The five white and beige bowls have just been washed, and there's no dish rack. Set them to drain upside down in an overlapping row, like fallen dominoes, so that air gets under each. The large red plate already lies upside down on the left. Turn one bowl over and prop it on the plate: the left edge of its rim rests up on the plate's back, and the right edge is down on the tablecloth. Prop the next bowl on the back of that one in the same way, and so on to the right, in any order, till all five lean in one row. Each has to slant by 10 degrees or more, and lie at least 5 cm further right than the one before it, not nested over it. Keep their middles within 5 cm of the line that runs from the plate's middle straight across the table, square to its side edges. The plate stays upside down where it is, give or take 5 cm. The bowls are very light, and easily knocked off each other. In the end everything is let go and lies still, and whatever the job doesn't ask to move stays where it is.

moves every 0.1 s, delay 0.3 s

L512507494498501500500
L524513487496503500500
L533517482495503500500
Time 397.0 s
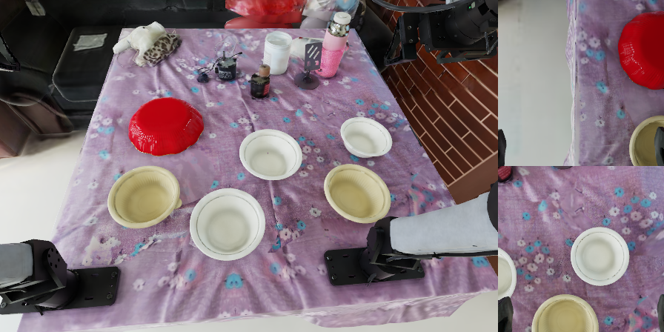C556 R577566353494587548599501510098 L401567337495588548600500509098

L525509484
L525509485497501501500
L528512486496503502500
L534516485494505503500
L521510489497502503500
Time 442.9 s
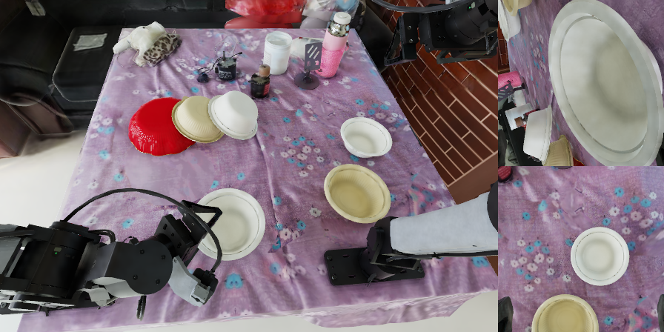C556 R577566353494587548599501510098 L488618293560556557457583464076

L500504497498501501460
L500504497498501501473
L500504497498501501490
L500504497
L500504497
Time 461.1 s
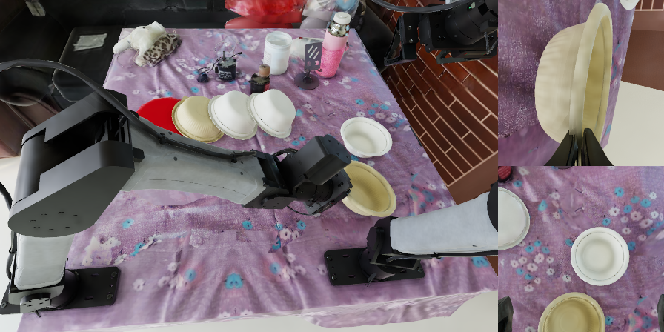C556 R578566353494588548599501510098 L560621317578557526554418519006

L488457515514502502494
L488448520521504503494
L491441523526506502494
L495442526529507502494
L493448528530506504495
L493452528530506506494
L492454528530506507495
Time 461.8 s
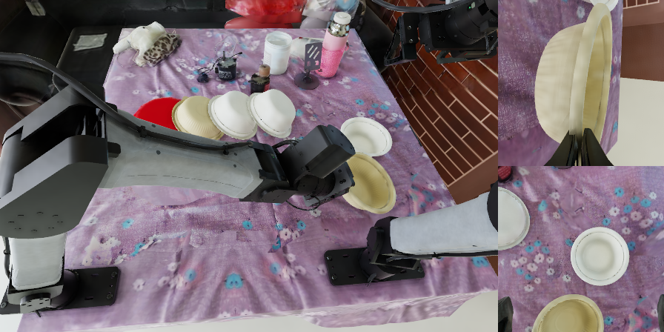C556 R578566353494588548599501510098 L559612319576556531561421495006

L493456528529506507494
L493460528529506508495
L493467528528506510494
L493474528527506512495
L493478528527505513495
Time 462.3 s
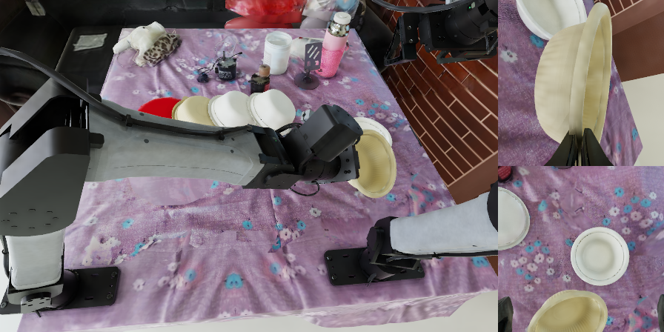C556 R578566353494588548599501510098 L559606325575554539566433466006

L493482528527505514495
L493484528527505515494
L492487528526505516495
L491487528526505516495
L491486528526504516495
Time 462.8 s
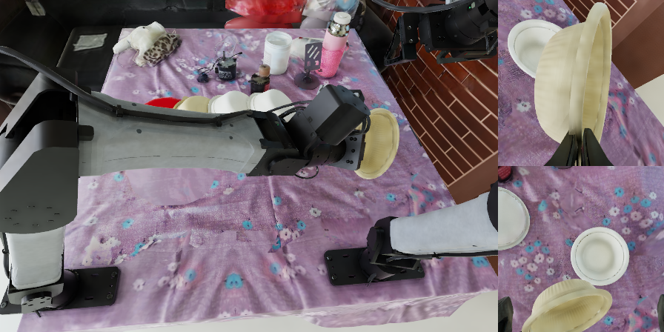C556 R578566353494588548599501510098 L559598332572549548569457441006

L491485528526504516495
L492485528526504516495
L492486528526504517495
L492486528525503517495
L491487528525503517495
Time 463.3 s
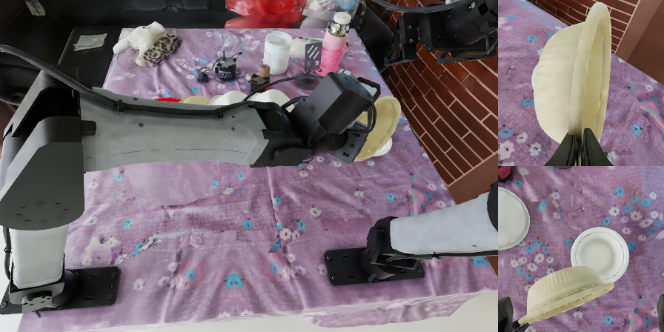C556 R578566353494588548599501510098 L558594339568546557567493426006

L491488527525503518495
L490490528525502518495
L490491527524502519495
L490492527524502519495
L490492527523501519495
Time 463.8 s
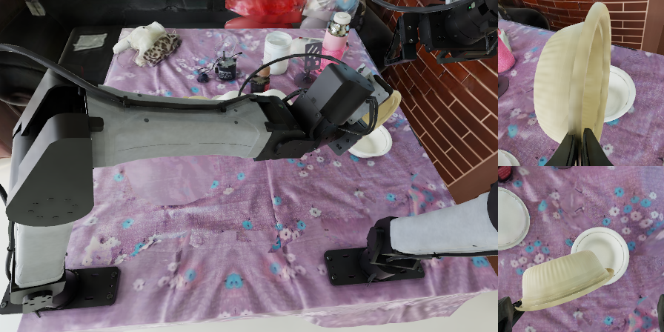C556 R578566353494588548599501510098 L557592345565542564559525424006

L490494527523501520495
L489495527523501520495
L488497527522501521495
L487500526521500522495
L487506525520500523495
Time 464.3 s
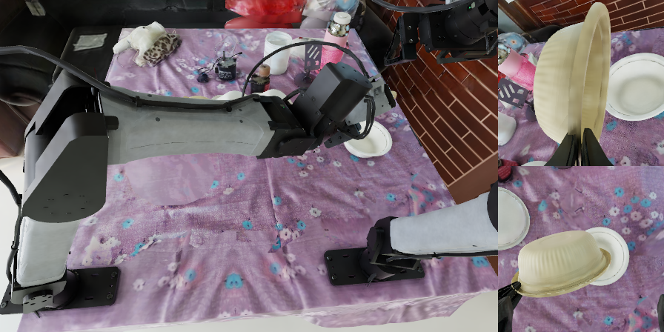C556 R578566353494588548599501510098 L556592351560537571545558432006

L486509524519500523495
L485513523518500524495
L482518522517499526495
L482521521516499527495
L481524521516499527495
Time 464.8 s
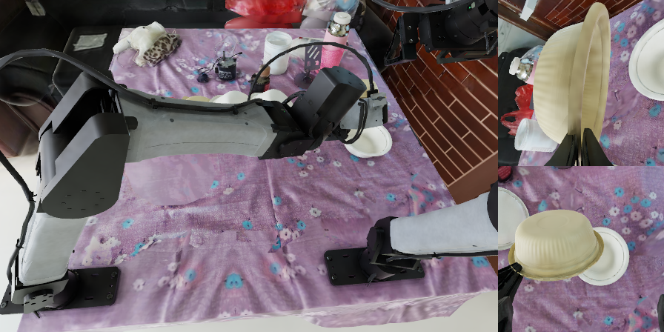C556 R578566353494588548599501510098 L555594357554533578525582448006

L481524522516499527495
L480523522516499527495
L480524521515498528495
L480524521515498529495
L480527520514498529495
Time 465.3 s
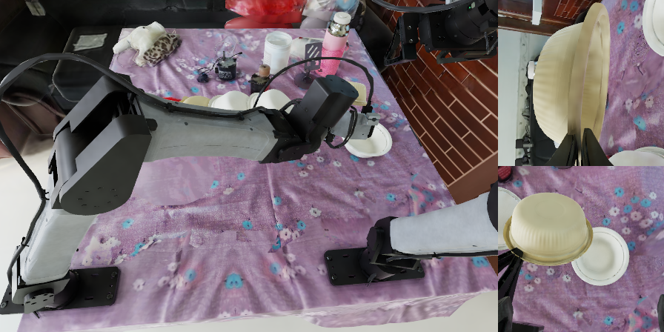C556 R578566353494588548599501510098 L552599362547529583498595468006

L479530520514497529495
L478537518512497527495
L478541516510497525495
L479540514507497522495
L481533512505497517495
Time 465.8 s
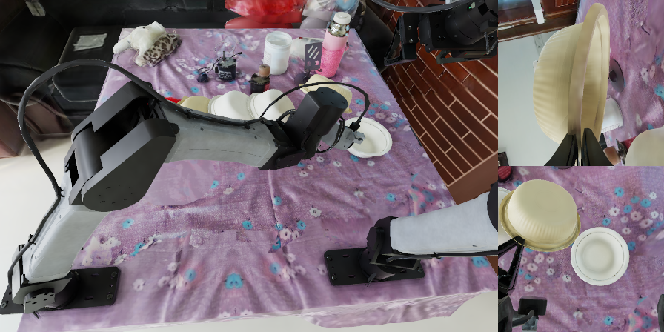C556 R578566353494588548599501510098 L549606367540524588470595488006

L483526510504497513495
L485517509503497508495
L492504506502498504495
L500492504502498500495
L500491504
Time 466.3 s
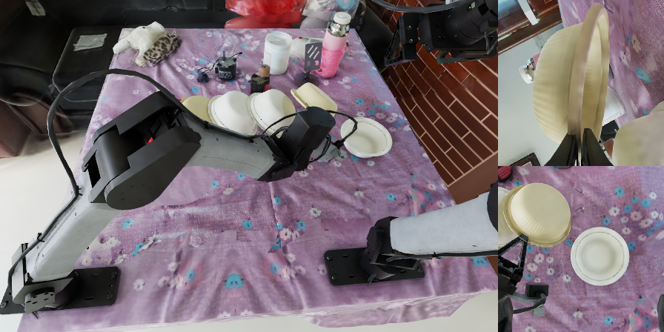C556 R578566353494588548599501510098 L547616369536523590453588496006

L498491506
L496495506
L496496506
L496496506
L496496506
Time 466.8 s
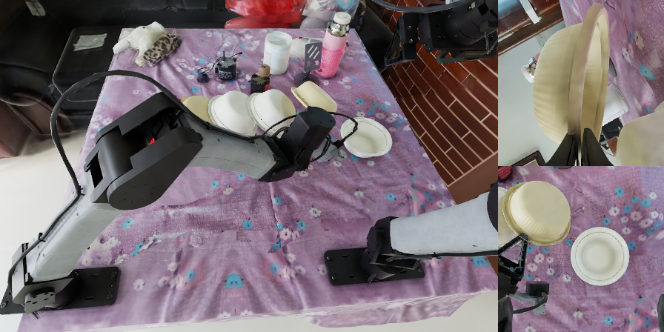C556 R578566353494588548599501510098 L547615369535522591453588497006

L496496506
L496496506
L497497504
L498499503
L498500502
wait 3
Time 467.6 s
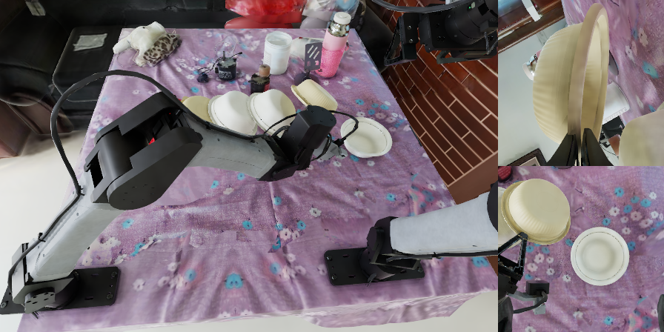C556 R578566353494588548599501510098 L547614370535521591453588497006

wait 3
L496513499499500502495
L494522498498500503495
L493530497497500504495
L493533498497501503495
L493531498498501502495
L494525499
L495521499
L500509499499501500495
L503500500500500499495
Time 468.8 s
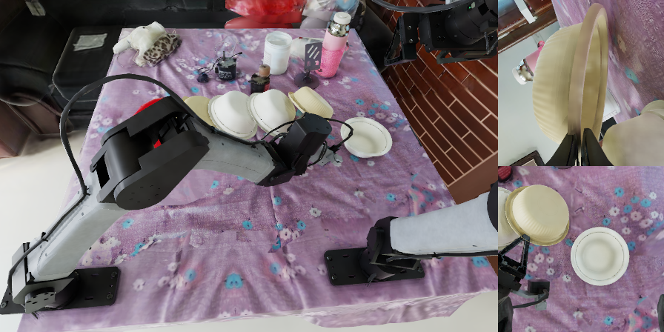C556 R578566353494588548599501510098 L546620370534523591452588496006

L503499500500500499540
L503499500500500499540
L502501499500500499540
L501502499500500500522
L501503499500501500513
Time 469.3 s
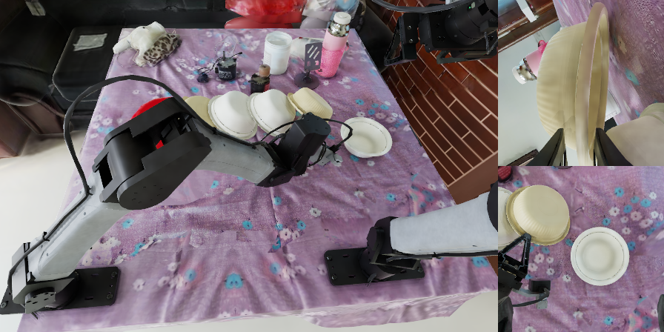C556 R578566353494588548599501510098 L546620370534522591453588497044

L501503498
L501503498
L501503498
L501503498
L501503498
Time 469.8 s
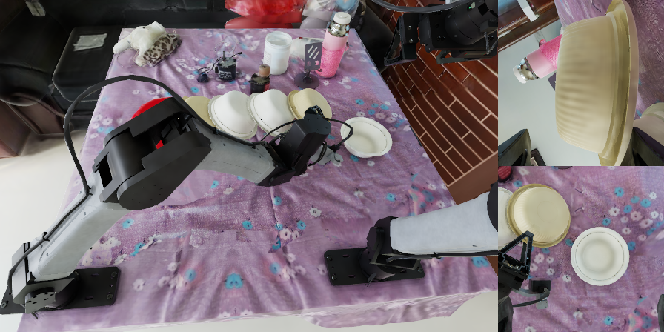C556 R578566353494588548599501510098 L546620370534521592453588497066

L501503499
L501503498
L501504498
L501504498
L501504499
L501504498
L501504498
L501503499
L501503499
L501503498
L501503498
L501503498
L496497493499500500500
L492490488499500499500
L489488483
L489476481501500496500
L492458477502500494500
L493449473502500494500
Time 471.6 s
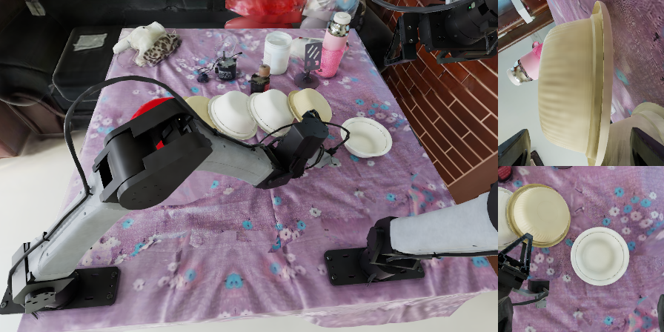C556 R578566353494588548599501510098 L543625369533525591449586495066

R507512495499502503500 L493442484501499493532
R515524490497504506500 L491439496500497492532
R519533485496505509500 L488438506500496490514
R512525488498502508500 L490446507501497490500
R506519492499503509500 L485443513500496488500
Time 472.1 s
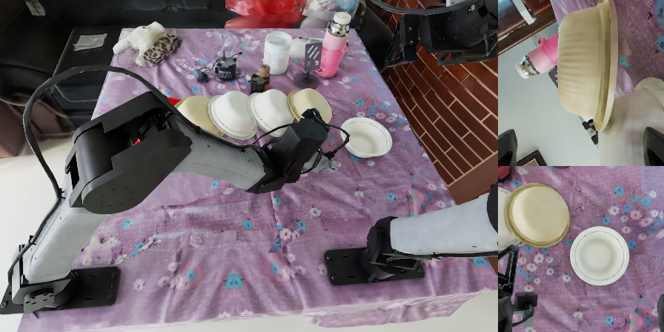C556 R580570352494588546600503506098 L541614362534525591450586495097

R504517496500504511500 L478442519498494488500
R505519496500507512500 L474438522498494486500
R502514497500506510500 L481441517499496485500
R501513497500506511500 L479446515499496485500
R502513497501508513500 L476452516497496486500
